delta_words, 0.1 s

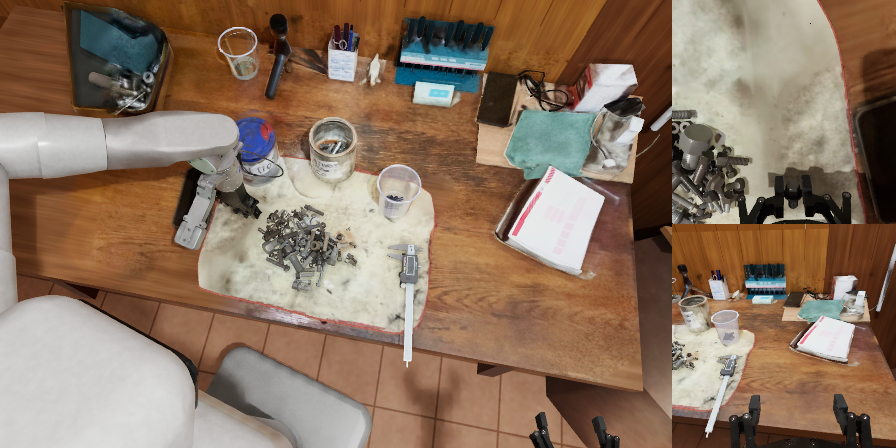R 319 700 4, 5 27 96, 100 2 -6, 70. L -202 917 431, 0 100 0, -91 0 41, 17. Camera 949, 0 92 40, 100 0 0

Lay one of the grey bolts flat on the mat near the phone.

L down 14 near 1 tipaway 0 close 7
